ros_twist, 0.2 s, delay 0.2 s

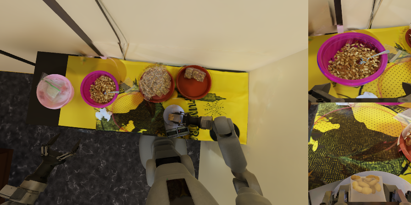R 310 -64 57, 22 80 -55, 96 -27 -1, 47. L 298 460 273, 73 -31 -61, -38 -92 1, 102. Camera 372 47 834, 6 -1 -100, -12 -99 0

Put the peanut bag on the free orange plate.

right_twist: {linear: {x: 0.001, y: -0.003, z: 0.003}, angular: {x: -0.02, y: -0.01, z: 0.01}}
right_gripper: {position: 0.025}
left_twist: {linear: {x: 0.000, y: 0.000, z: 0.000}, angular: {x: 0.00, y: 0.00, z: 0.00}}
left_gripper: {position: 0.102}
